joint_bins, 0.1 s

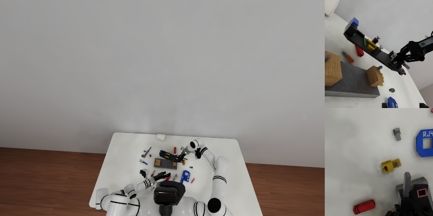R joints 61 89 -130 -54 84 70 -215, 416 -126 128, 6 25 -97, -92 39 4, 14. L joints -7 -96 159 83 -36 21 -45, 267 -1 114, 46 -79 -41, -34 -58 74, 62. Camera -51 22 1338, 66 3 -75, 4 -100 0

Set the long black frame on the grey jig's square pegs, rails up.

129 131 129 131 130 128 112 0 128 128 128 128 128 128 128 255
